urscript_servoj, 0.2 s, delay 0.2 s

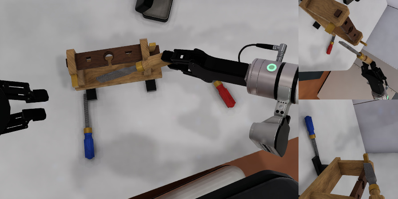R joints 1 74 -133 -128 -163 -17 115, 325 -68 250, 62 66 -42, 30 30 91, 25. L joints -48 -71 106 39 -133 -109 -25, 317 150 353, -21 -88 -43, 46 -48 74, 29. Camera 163 46 923, 17 -7 -98, -41 -91 0
servoj([0.0224, 1.2989, -2.3138, -2.2320, -2.8362, -0.3017, 2.0037]) # right
rq_move(157) # right
servoj([-0.8297, -1.2361, 1.8440, 0.6763, -2.3235, -1.8972, -0.4312]) # left
rq_move(139) # left

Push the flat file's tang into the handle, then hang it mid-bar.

servoj([0.5723, 1.1302, -2.4009, -2.2181, -2.5820, -0.5284, 1.7382]) # right
rq_move(255) # right
servoj([-0.8273, -1.2339, 1.8459, 0.6785, -2.3213, -1.9019, -0.4340]) # left
rq_move(137) # left
